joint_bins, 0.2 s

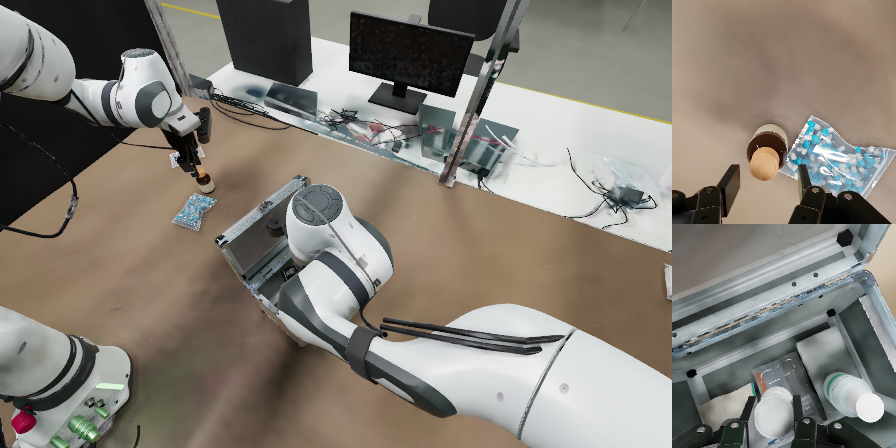R joints 47 57 24 -61 -27 126 17, 404 197 131, 13 17 -98, 81 -58 1, 32. L joints 9 22 8 -117 -5 139 74, 566 707 106, -1 -1 -100, -81 -59 1, 52. Camera 134 -9 792, 52 27 -81, 46 -89 0

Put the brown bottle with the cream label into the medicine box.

129 134 126 128 126 134 129 0 128 131 127 128 127 131 128 152
